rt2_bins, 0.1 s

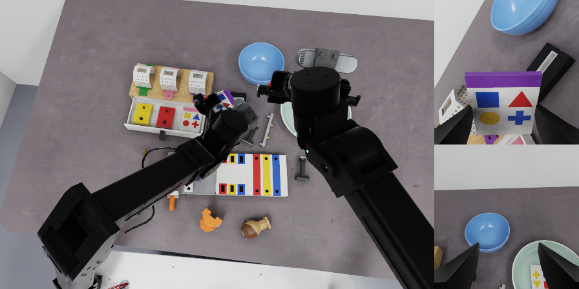R 455 -133 285, 87 -3 -50, -4 -100 -1, 56. L 473 28 93, 87 1 -50, -40 -57 -71, 55. Camera 144 5 763, 31 3 -95, 9 -100 0

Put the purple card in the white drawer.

0 128 128 128 128 128 128 100 125 131 129 140 131 121 217
